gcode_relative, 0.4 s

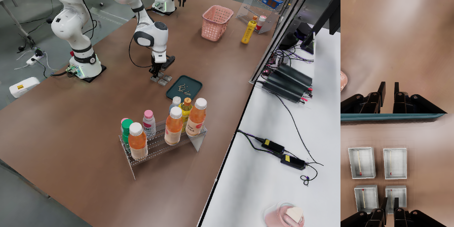R 396 -343 32, -10 1 -100, -6 -100 0, 12. L 320 124 292, 4 -7 -100, -80 -60 1, 18. Camera 888 -1139 884, -24 54 -81, 87 49 6

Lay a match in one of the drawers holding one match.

T1 G91 G1 X14.1 Y3.1 Z37.2 A0.6 B-0.4 C9.9 S12.8
T2 G91 G1 X0.0 Y0.0 Z0.0 A0.0 B0.0 C0.0 S17.8
